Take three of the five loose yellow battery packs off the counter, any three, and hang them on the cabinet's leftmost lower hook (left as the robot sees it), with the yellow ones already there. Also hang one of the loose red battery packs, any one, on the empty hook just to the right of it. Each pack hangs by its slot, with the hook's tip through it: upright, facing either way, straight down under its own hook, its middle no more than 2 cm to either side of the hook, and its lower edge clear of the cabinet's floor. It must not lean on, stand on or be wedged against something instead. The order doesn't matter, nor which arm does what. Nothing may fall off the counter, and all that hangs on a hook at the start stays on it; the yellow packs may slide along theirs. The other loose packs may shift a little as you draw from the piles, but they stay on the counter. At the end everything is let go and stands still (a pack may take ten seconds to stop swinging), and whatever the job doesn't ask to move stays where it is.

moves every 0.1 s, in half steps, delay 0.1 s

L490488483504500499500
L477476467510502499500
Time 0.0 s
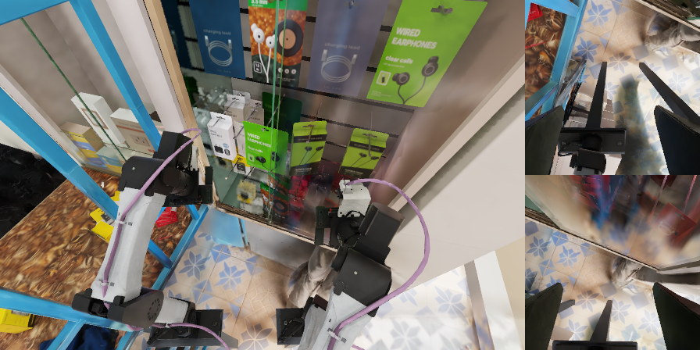C551 R545642321497554584600502502087 L446642340500588547600498504087

L467464446516502500500
L457454431522502499500
L456454427522504501500
L469472448514504502500
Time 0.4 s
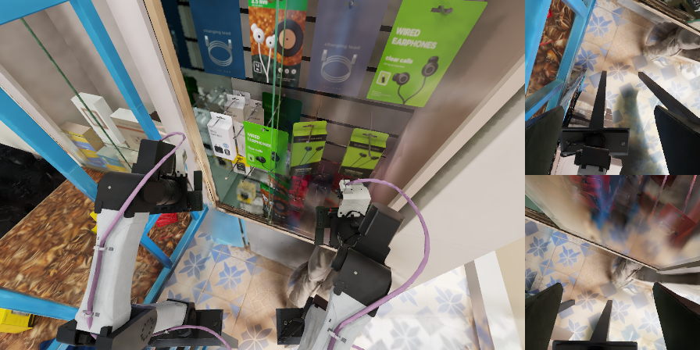C551 R545642321497554584600502502087 L441636332500583556600497505087

L471478451513504504500
L467480448513502504500
L459474437519500506500
L471476447517504504500
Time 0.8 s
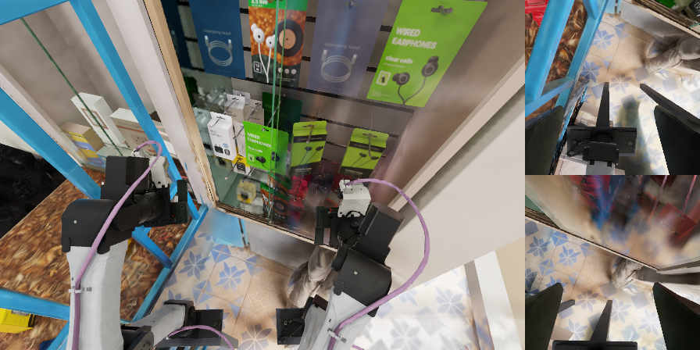C551 R545642321497554584600502502087 L435631323498577564600497507087

L469474450517500508500
L463474450520496512500
L462476455520494514500
L454472458522488517500
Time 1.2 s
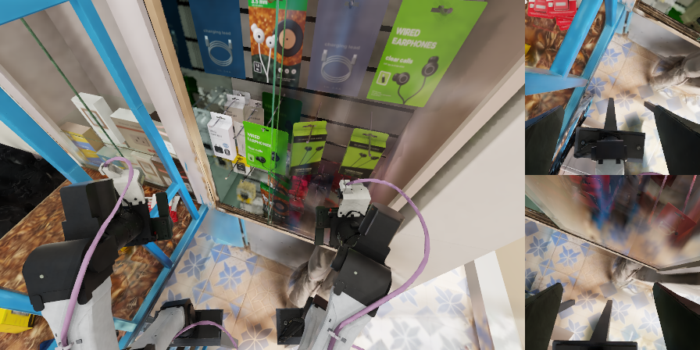C551 R545642321497554584600502502087 L428626313491568573599499513087

L446470469523484521500
L439472478519480524500
L441474481515480524500
L450478484511484521500
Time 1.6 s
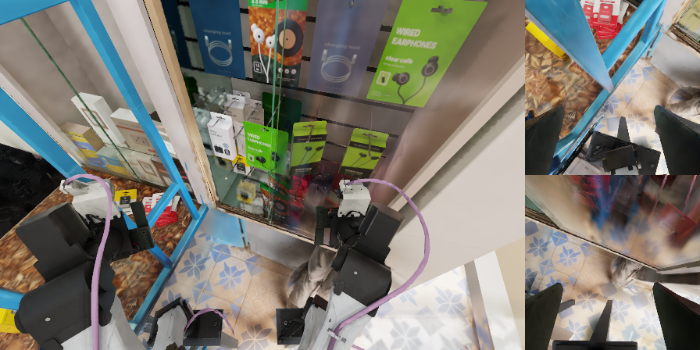C551 R545642321497554584600502502087 L417621306470557576594507532087

L456482484508484517500
L459484483506484515500
L459484481506482515500
L447490481502482512500
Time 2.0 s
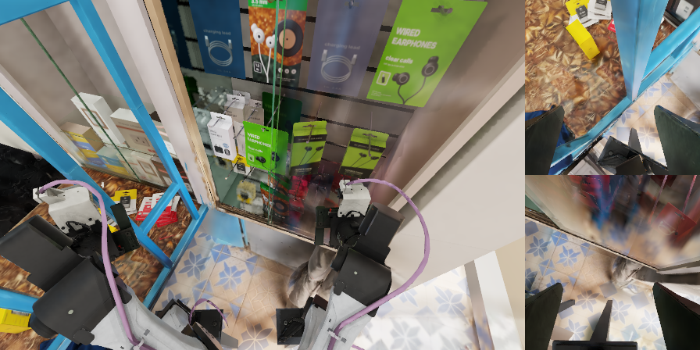C551 R545642321497554584600502502087 L406618302451551571586513550087

L433496482497482510500
L423504500493494505500
L413514513490500499500
L423516516490504497500
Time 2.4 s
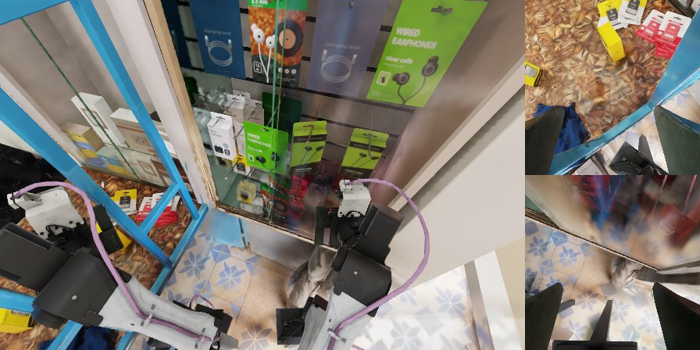C551 R545642321497554584600502502087 L397618300442549565580517558087

L428518521490508497500
L431518527492512499500
L435514529492512499500
L438520538494518497500
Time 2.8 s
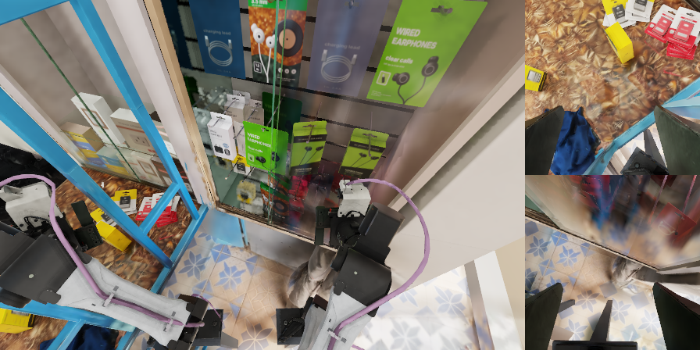C551 R545642321497554584600502502087 L383622304447556563582516555087

L442518548494522499500
L450510551496524503500
L457508560499528504500
L458510566501530504500
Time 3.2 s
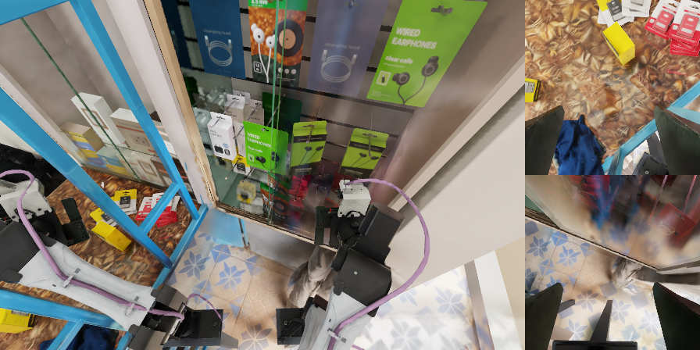C551 R545642321497554584600502502087 L373629310455562564587513548087

L459508570503534504500
L473502554503526504500
L473504556504528503500
L474504564507530505500
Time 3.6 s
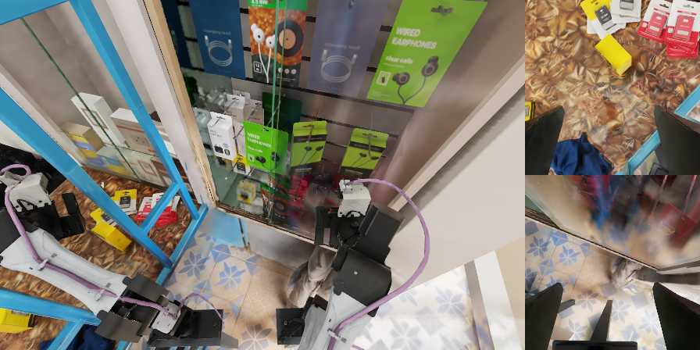C551 R545642321497554584600502502087 L366634319466565568592511537087

L466512577507536505500
L477510559504528503500
L480512561506528503500
L479508567509530505500
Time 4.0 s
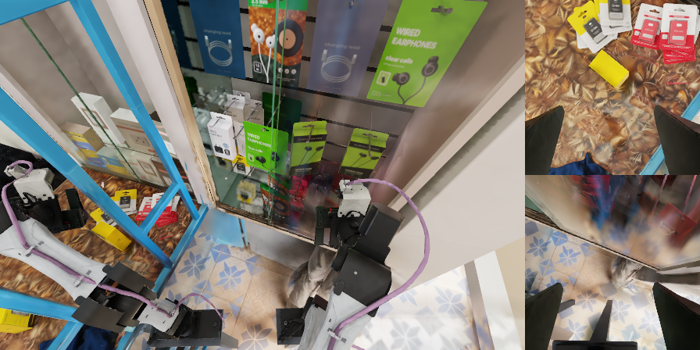C551 R545642321497554584600502502087 L361640328476565572596508525087

L474516578509536505500
L480514561508530503500
L482516561509530505500
L483512569513530506500
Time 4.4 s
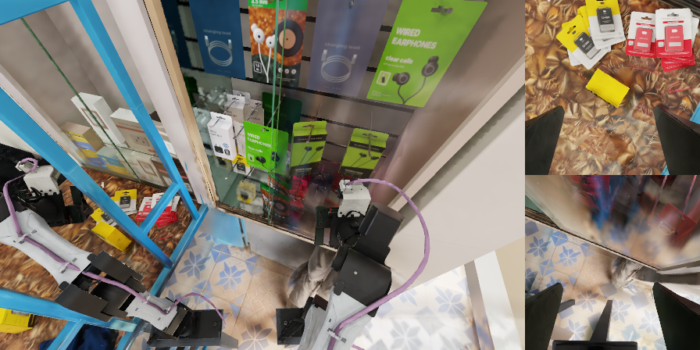C551 R545642321497554584600502502087 L356646336487565575599506513087

L480518581513534506500
L488516562510528503500
L488520560510528503500
L484518567515530506500
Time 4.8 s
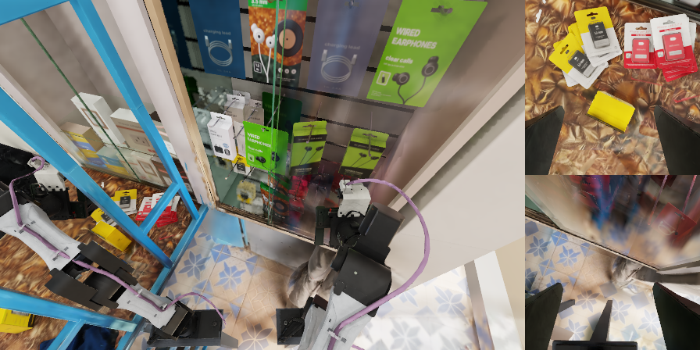C551 R545642321497554584600502502087 L353652346497563577600505501087

L482526579515534506500
L490522562512528502500
L492526562512526502500
L492524566517528506500
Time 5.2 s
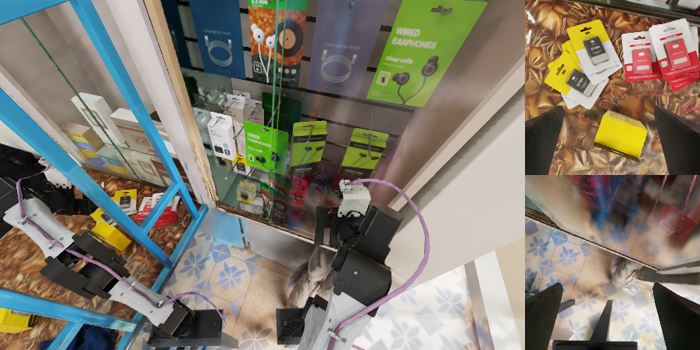C551 R545642321497554584600502502087 L350659354507561579599504489087

L490532576519532506500
L496526559514526502500
L495530557515524504500
L494530561517526506500
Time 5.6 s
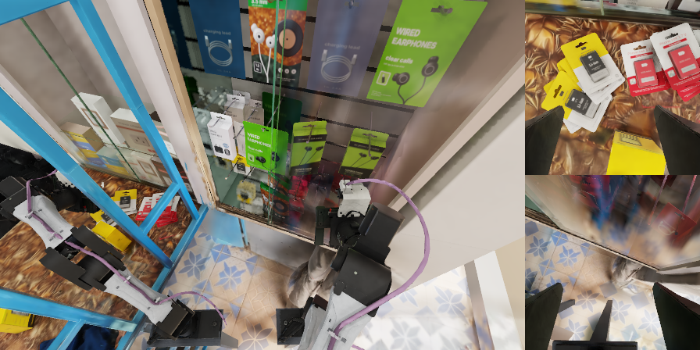C551 R545642321497554584600502502087 L348667363515558580598504478087

L493538571519528506500
L497532557517524504500
L499538553516522502500
L497536555519524504500
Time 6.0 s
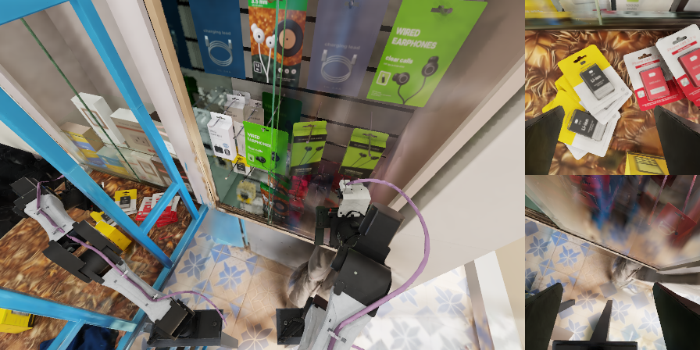C551 R545642321497554584600502502087 L346675370523554581595505469087

L496546563521526505500
L502538550517522504500
L504542546516520502500
L498542547519520504500
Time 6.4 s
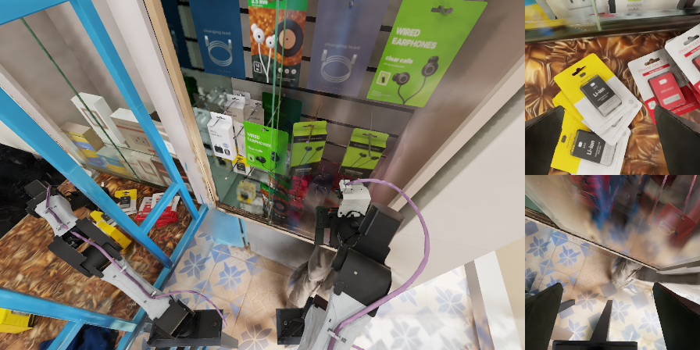C551 R545642321497554584600502502087 L345685377530550581592507462087

L497550551521520505500
L501546542516518502500
L506540533514516502500
L504528530514514502500
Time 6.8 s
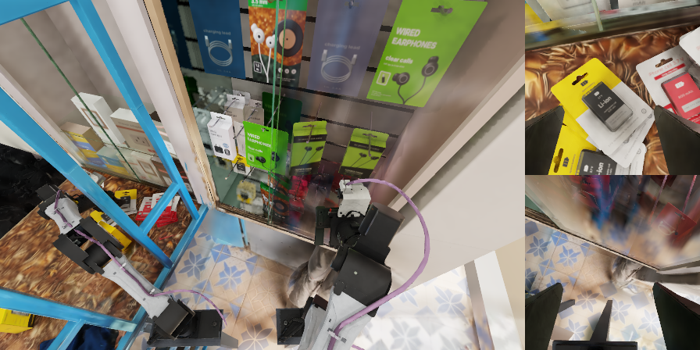C551 R545642321497554584600502502087 L344695382535546581589510456087

L504524528515512504500
L503524526512510502500
L507522523510510501500
L511524519508510499500
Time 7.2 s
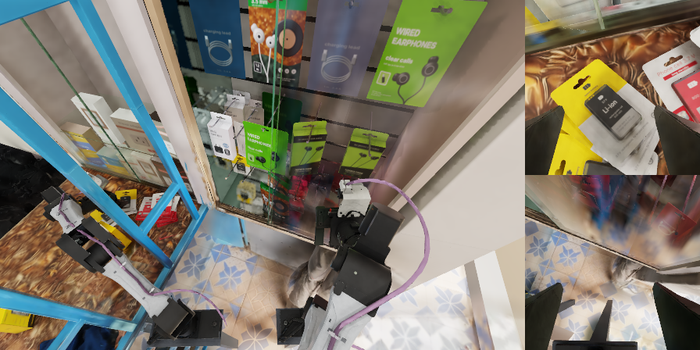C551 R545642321497554584600502502087 L343699384536544582588513454087

L509522519508508499500
L505514520508508501500
L507510519508508501500
L507514519508508501500
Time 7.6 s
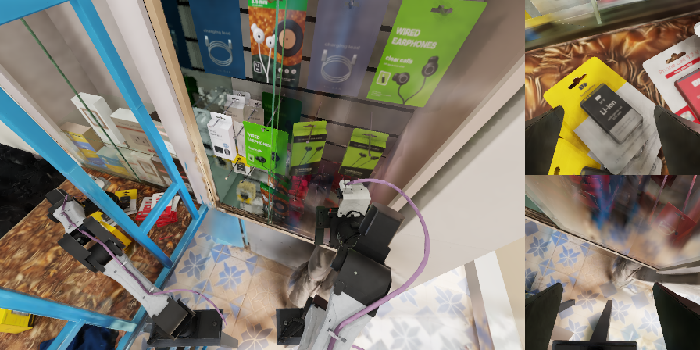C551 R545642321497554584600502502087 L343703385538544582587513453087

L508510517508508499500
L506502517508508501500
L506496517508506501500
L508494515508506501500
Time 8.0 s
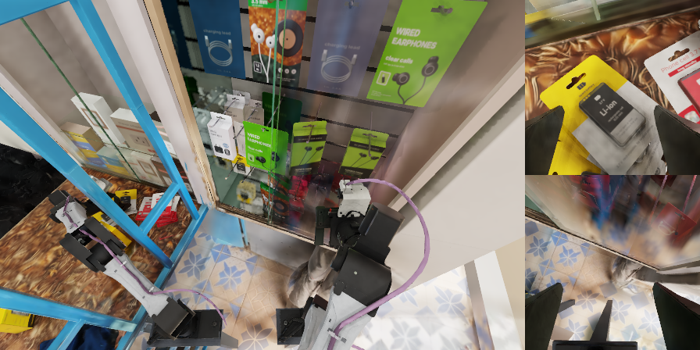C551 R545642321497554584600502502087 L343705385538543582587513452087

L510496513508506499500
L510496513508506499500
L508498511506504499500
L505500507
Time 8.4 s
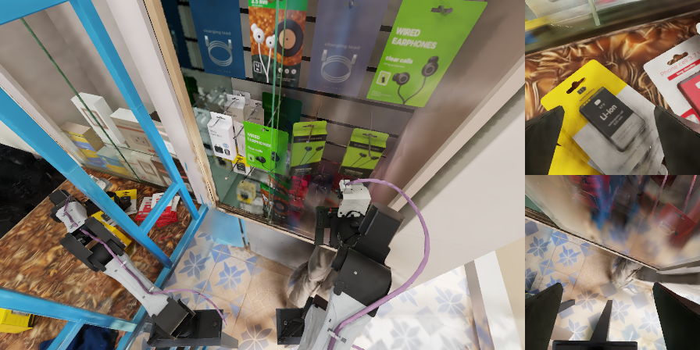C551 R545642321497554584600502502087 L344704386540542582586514451087

L503502504
hold
hold
hold
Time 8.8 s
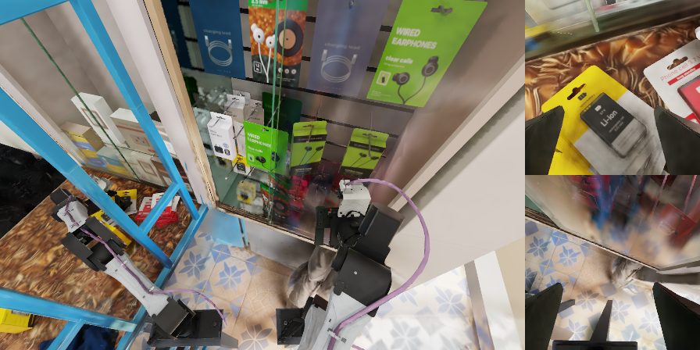C551 R545642321497554584600502502087 L344704387540540582586515451087

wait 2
L502510500499500496500
L504516501501498494500
L504518501501498494500
L510520497497498490500
L510516497497498492500
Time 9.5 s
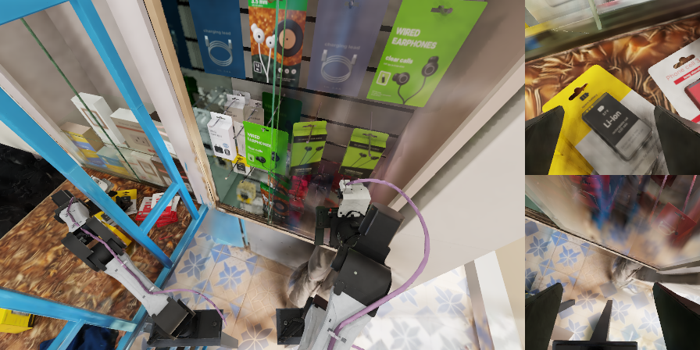C551 R545642321497554584600502502087 L344706388540539583586517451087

L506520497497500494500
L508524497495500493500
L506522497497500492500
L504512497
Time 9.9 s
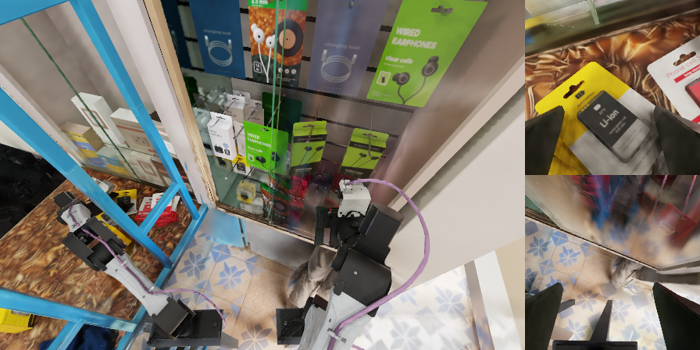C551 R545642321497554584600502502087 L344708388541538583586515451087

L504506497
L502506498
L502506498
L502506498
L502506498
L502506498
L502506498
L502506498
